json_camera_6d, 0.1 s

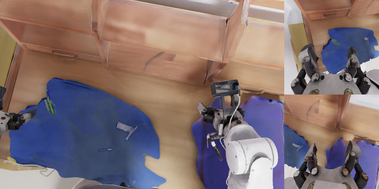R 214 22 1020, -17 -50 85, 98 -13 12, 95. L -354 31 997, 35 -45 82, 92 35 -20, 95. Camera 1165, 0 -20 -98
{"right": {"position": [0.214, 0.022, 1.020], "rotation": [-0.048, -0.854, -0.517, 0.984, -0.128, 0.120], "gripper": 0.095}, "left": {"position": [-0.354, 0.031, 0.997], "rotation": [0.195, -0.820, -0.539, 0.915, 0.349, -0.200], "gripper": 0.095}}

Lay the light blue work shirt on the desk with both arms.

{"right": {"position": [0.162, 0.031, 1.036], "rotation": [-0.141, -0.906, -0.400, 0.935, -0.255, 0.248], "gripper": 0.075}, "left": {"position": [-0.375, 0.067, 1.017], "rotation": [0.120, -0.913, -0.391, 0.924, 0.247, -0.292], "gripper": 0.075}}
